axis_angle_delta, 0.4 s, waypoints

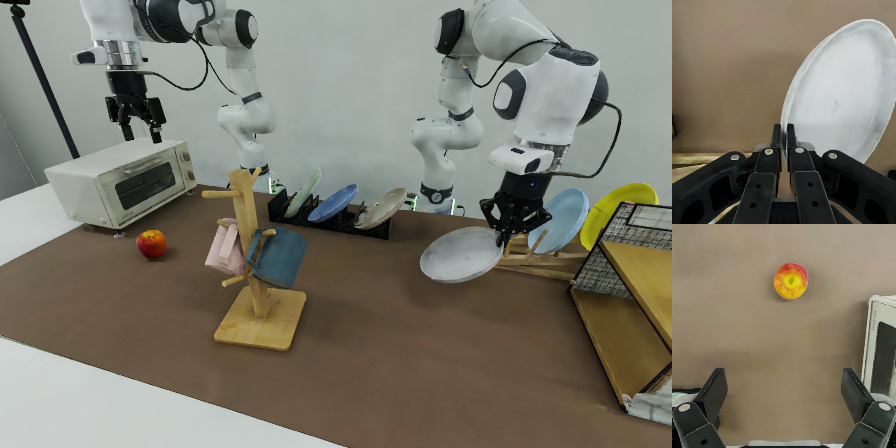R 567 -356 308, 6 2 -100, -6 -100 -3, 88. L 569 506 167, 0 -4 -100, -1 -100 4, 7. Camera 1190 318 529, -83 -23 -51, -27 96 0

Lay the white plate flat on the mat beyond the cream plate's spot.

left position: 13.7 -7.3 -8.0; rotation: -1.00 0.03 -0.07 27.8; gripper: 0.0
